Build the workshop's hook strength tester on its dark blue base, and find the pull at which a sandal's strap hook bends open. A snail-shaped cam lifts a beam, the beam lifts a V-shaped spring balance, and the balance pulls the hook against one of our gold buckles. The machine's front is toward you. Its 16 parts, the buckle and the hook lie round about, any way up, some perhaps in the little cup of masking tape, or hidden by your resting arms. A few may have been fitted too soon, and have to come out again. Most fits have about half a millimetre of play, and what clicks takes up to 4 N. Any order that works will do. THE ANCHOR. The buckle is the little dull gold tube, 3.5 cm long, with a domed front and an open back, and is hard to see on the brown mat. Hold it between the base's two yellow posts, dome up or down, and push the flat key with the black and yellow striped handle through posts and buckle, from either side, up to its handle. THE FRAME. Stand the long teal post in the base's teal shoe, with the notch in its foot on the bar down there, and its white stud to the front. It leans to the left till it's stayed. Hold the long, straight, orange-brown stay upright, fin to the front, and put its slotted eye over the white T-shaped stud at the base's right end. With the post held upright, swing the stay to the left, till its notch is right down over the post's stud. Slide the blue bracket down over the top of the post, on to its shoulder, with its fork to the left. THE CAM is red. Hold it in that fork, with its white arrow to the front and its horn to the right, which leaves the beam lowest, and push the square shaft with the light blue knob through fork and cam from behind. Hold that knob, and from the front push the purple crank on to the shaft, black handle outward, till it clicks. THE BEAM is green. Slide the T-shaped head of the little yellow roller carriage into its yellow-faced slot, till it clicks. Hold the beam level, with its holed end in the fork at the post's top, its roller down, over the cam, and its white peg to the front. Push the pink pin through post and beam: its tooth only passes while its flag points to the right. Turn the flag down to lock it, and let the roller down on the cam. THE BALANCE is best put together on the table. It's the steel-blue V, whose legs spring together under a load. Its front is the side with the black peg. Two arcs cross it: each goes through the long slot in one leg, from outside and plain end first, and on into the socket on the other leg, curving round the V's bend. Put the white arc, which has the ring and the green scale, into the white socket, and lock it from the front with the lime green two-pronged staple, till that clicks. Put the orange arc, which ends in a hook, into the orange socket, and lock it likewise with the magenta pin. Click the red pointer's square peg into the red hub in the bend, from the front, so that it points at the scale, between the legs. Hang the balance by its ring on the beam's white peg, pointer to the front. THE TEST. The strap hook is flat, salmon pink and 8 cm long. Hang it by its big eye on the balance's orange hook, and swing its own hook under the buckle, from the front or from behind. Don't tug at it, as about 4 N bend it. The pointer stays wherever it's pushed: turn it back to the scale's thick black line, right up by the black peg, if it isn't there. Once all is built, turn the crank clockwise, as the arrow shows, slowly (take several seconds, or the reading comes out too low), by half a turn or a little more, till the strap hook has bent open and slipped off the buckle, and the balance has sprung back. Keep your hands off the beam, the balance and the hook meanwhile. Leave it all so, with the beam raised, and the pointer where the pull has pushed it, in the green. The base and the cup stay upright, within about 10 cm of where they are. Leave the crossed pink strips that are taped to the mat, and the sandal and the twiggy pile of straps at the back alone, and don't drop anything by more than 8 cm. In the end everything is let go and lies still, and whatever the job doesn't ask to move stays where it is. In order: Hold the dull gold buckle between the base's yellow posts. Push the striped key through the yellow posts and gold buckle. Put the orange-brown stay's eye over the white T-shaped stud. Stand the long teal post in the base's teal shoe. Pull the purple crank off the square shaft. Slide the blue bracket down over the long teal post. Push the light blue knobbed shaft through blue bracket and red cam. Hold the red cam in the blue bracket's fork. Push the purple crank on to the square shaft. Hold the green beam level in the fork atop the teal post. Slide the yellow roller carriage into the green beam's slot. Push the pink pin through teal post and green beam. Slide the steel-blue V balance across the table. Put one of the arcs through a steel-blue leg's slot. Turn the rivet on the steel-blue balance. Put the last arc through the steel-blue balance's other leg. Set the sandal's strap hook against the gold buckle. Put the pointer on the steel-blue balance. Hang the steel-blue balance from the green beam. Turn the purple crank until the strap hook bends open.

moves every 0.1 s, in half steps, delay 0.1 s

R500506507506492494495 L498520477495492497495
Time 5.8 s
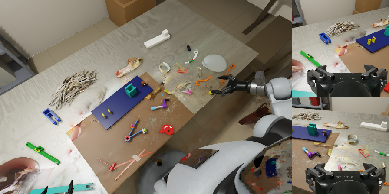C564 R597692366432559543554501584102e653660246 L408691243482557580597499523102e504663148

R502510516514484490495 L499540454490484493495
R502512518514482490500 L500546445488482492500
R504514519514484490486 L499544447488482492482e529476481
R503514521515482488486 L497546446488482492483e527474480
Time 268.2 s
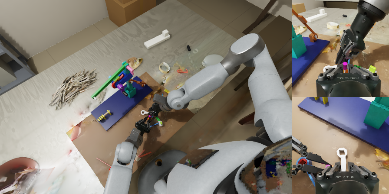C564 R504736337454588510524501597021e606614357 L509726330539551577589499455012e462674183

R542446508
R555456519499498497500
R541476517
R539486525501498498500e549486486
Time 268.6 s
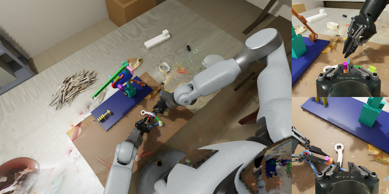C564 R512727339455589510524501597021e616608356 L509726330539551577589499455012e462674183

R553490532499496497500e560484481
R563490546500498496500
R561488546
R563490546502498497500
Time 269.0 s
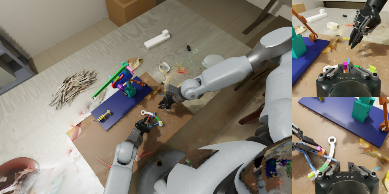C564 R522725345456590508521501598021e627604352 L509726330539551577589499455012e462674183

R563492546502498494500
R562492547 L501500498500510500490
R563492550502498497500 L501500498500518500490
R567496548500498496500 L497504501500518500490
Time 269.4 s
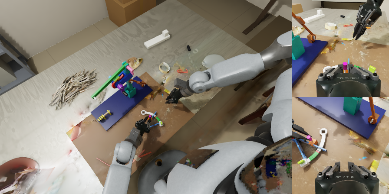C564 R534723353458591507518500598021e637600347 L509725330543550575587499451012e460674184

R564496548500498496500 L500508500498518499490
R566496549502500494500 L499506497498520499490
R564496548502500494500 L498506499500520500490
R562498547502498497500 L498508499499518502490
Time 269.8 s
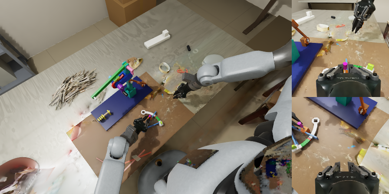C564 R547723361461592506515500599021e645598342 L510725330553550569580499439012e455672189

R566500549500498496500 L499508497499518502490
R564502548 L497504498500518500490
R562502552500500496500 L497506498500520500490
R566504549500498496500 L497508498499520502490
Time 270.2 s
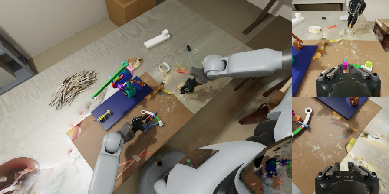C564 R559723369464593505513500599021e651597337 L510725330562549561571499429012e451670195

R563504550500498496500 L498508499497518501490
R564506548500500496500 L498506499498518499490
R564508548500500496500 L500506500500520500490
R567510548500500496500 L498508499499518502490
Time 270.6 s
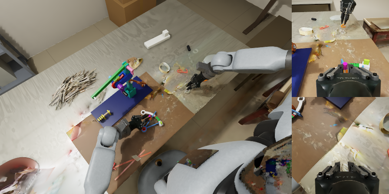C564 R571724377466594504511500599021e654597335 L510725329570550552560499420012e447669202

R566512549502500494500 L500506500499518502490
R566512549502500494500 L498506499500520500490
R563512546499498494500 L498506499498520499490
R563514546 L498508499497518501490
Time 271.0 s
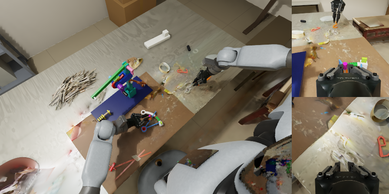C564 R583726386469595503509500600021e654597334 L510725329576550541548499412012e445668210

R565518547499500494500e497512505 L498506499500518500490
R564518541500500493500e497514505 L498506499500518500490
R540510530 L498508499497510501490
R533508523 L500506500
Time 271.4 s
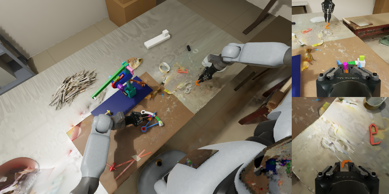C564 R594729394472596502508500600021e653598336 L510725329581550532537499407012e445667217

R531508522499498497500 L499506497
R534510522 L501504498
R527508517 L502504497
R523508512
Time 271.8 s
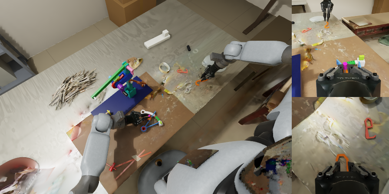C564 R599730398473596502507500600021e651599337 L510725329581550531537499407012e445667218

R517506511499500497500
R516504508
R512504508
R513504506
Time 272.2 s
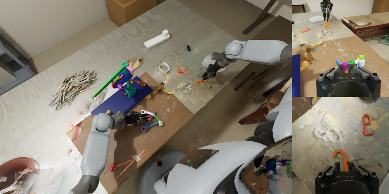C564 R602731400474597502507500600021e650599338 L510726329581550531537499407012e445667218

R513504506
R513504506
R509502504498500499500
R506502502
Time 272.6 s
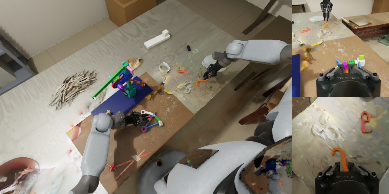C564 R604732401474597501507500600021e650599338 L510726329581550531536499407012e445667218

hold
hold
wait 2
R497516501501500498500
R492532502503500499500
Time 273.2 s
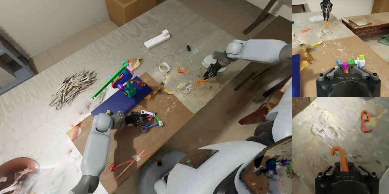C564 R604732401475597501507501600021e649599339 L510726329581550531537499407012e445667218

R490534501
R496528500
R496516502
R498508503
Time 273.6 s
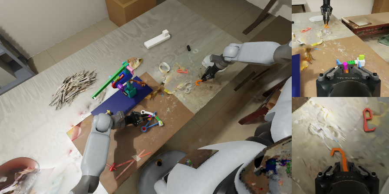C564 R603738401475597502507500600021e646601342 L510726329581550531537499407012e445667218

R500504504
R498504503
R499502502503500499480
R498500503502500501480
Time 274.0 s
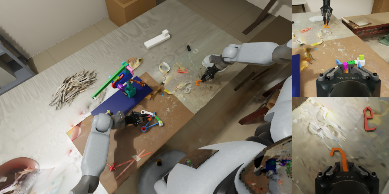C564 R602739401475597502507500600017e645602342 L510726329581550531537499407012e445667218

R497498501500500500488
R499498502500500500489
R500500500500500500489
R499498502500500500489
R497482501
R494464498
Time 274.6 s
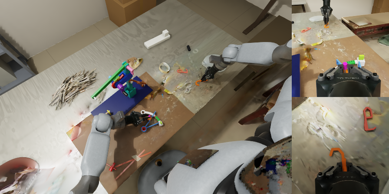C564 R602739401475597502507499600012e646601342 L510726329581550531537499407012e445667218

R492454497
R493456496
R495474497e521500482
R497492498e512506489
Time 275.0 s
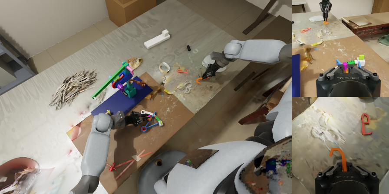C564 R601731401475597503507499600012e649599339 L510726329581550531537499407012e445667218

hold
R502502497
hold
hold
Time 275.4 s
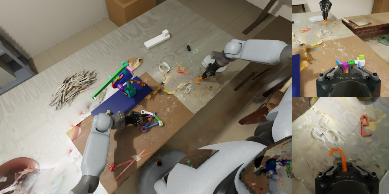C564 R601730401475597503507499600012e651600337 L510726329581550531537499407012e445667218

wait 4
R487494472500496500490
R474490445500492500490
R461488432500488500490
R472490458500492500490
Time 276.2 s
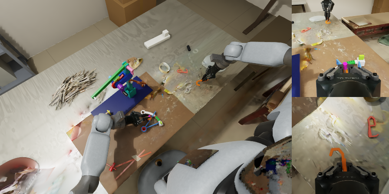C564 R599729394476597501503499600012e654599335 L510726329581550531536499407012e445667218

R472490458501492503490
R471490448502490501490
R463488431500490500490
R472490458500494500490
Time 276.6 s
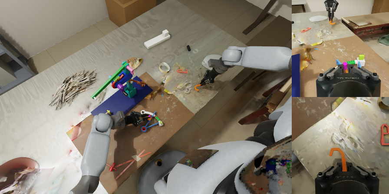C564 R594728384476597500497499600012e658599331 L510726329581550531536499407012e445667218

R472490458499492502490
R470490450500490500490
R461490432500488500490e520512477
R473492457502492501490e513512484
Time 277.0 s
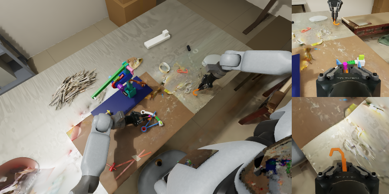C564 R589726374477597499491499600012e660600328 L510726329581550531536499407012e445667218

R473494454499492502490
R470494447500490500490
R460490433500488500490
R475492458500492500490
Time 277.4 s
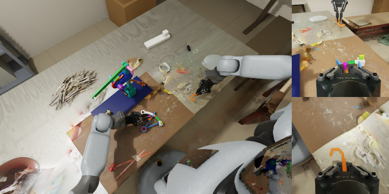C564 R583725363477597497485499599012e662601325 L510726329581550531536499407012e445667218

R472494458501492503490
R468494451502490501490
R460494433500488500490
R473496457500492500490
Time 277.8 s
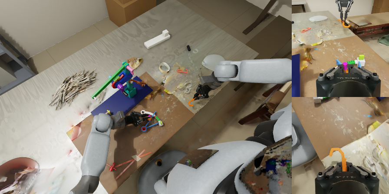C564 R577724354477597496479499598012e662601325 L510726329581550531536498407012e445667218

R472498456497490501490
R465498447500490500490
R457496434500486500490
R473498454497490501490
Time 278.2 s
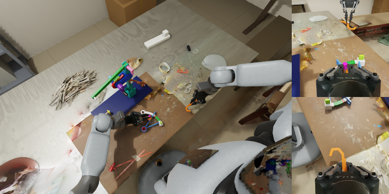C564 R571723345478597495472498596012e660601328 L510726329581550531536498407012e445667218

R472500458497492501490e487508516
R463502450500490500490e480510523
R452500434500486500490
R469498456500490500490
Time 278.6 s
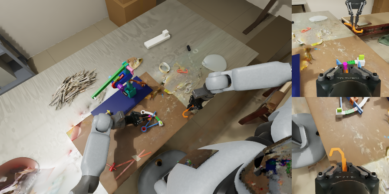C564 R565723335479597493466499594012e657602332 L510726329581550531536498407012e445667218

R469500459499490502490
R461502453500490500490
R452502438497486501490
R468500461499490502490
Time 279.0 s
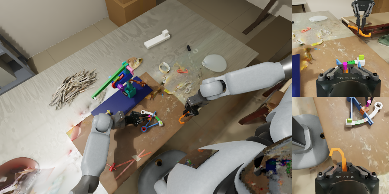C564 R558723326479597491459499591012e650602338 L510726329581550531536498407012e445667218

R469504463500492500490e440480545
R458506454500490500490e413474558
R450504444500484500490
R472504465500490500490
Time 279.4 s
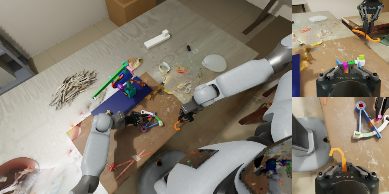C564 R550724317479597489454500589012e637600347 L510726329581550531536498407012e445667218

R470506466500490500490e429492533
R458508458500488500490e406492539
R447508449500484500490
R467506469500492500490
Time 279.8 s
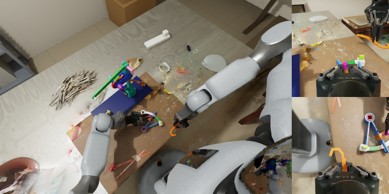C564 R542725308480597487447500585012e621599354 L510726329581550531536498407012e445667218

R466508468500492500490e424496518
R456510462502490501490e403498521
R444510454502484501490
R465508473500490500490
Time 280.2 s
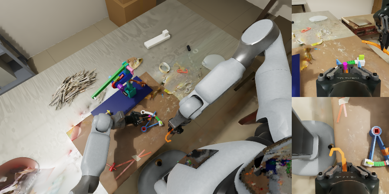C564 R534726300481597486441500581012e605600358 L510726329581550531536498407012e445667218

R462510473499492502490
R455512464499490502490e409500501
R442514453501488503490e385498497
R465510477504492500490
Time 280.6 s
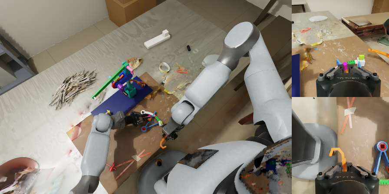C564 R526728292481597483436501576012e591603359 L510726329581550531536498407012e445667218

R465514487502494501490
R461518487500492500490e431490489
R466514490e428478487
R478514512
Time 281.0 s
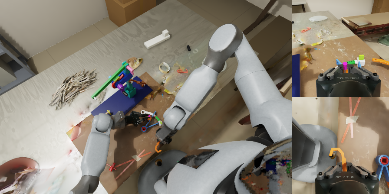C564 R519731288482597482432500573012e577602358 L510726329581550531536498407012e445667218

R484518525
R485516526e466474490
R490510515e463468488
R493508519
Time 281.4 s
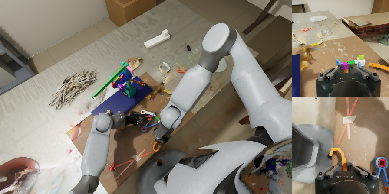C564 R516734290482597482431501573012e570599356 L510726329581550531536498407012e445667218

R492510516
R492508516
R492508512e481486493
R493508510e479486491
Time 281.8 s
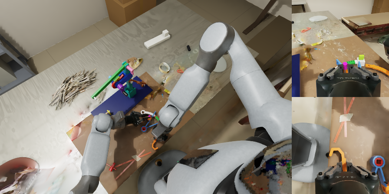C564 R515735292482597483431500573012e567597355 L510726329581550531536498407012e445667218

R493506515
R490506515
R493504510
R496502507
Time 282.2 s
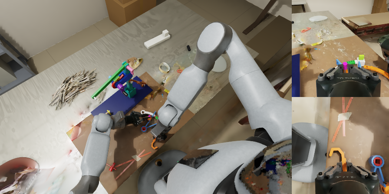C564 R514736294482597483431500572012e565596354 L510726329581550531536498407012e445667218

hold
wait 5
R502500504499494502490
R505500508499490502490
R510500514500484500490
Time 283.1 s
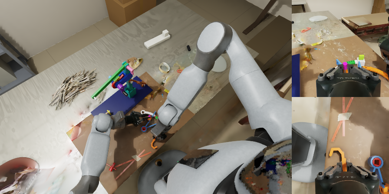C564 R514736294482597482429500570012e565595354 L510726329581550531536498407012e445667218

R510500514500478500490
R513500520502470501490
R514500526502466501490e509490501
R516500527500464500490e517496506
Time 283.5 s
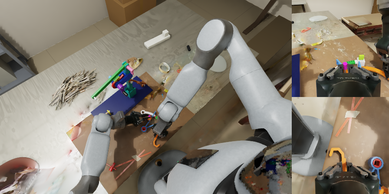C564 R517736297485597479417499556012e563591353 L510726329581550531536498407012e445667218

R512500522500466500490
R515500521500466500490
R516500522500464500490e512500503
R510502518503480499490e526514512
